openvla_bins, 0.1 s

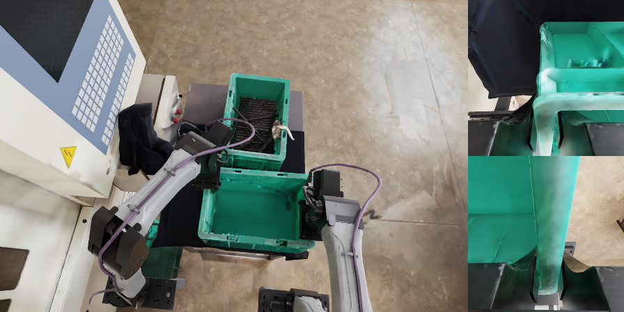R 207 223 752, 3 33 94, 100 7 -6, 19. L -75 99 813, 3 33 94, 100 7 -5, 19. Camera 906, 1 -40 -92

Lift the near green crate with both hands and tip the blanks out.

128 129 128 128 129 129 0 128 128 128 128 127 128 0
